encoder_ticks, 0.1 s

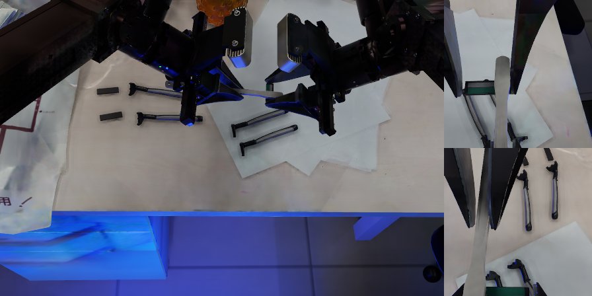R joints 10 103 82 -51 -48 -68, 360 -111 148, 5 76 -64, 100 -7 0, 37. L joints -31 116 101 -43 44 53, 356 -52 158, -6 -78 -63, -99 10 -3, 10. Camera -1 -1 697, 44 -5 -89, -1 -100 5
2158,3217,2985,1470,1504,1279,37,1700,3364,3193,1553,2543,2652,10

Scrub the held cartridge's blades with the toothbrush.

2158,3217,2985,1471,1504,1279,0,1697,3361,3188,1547,2520,2649,0
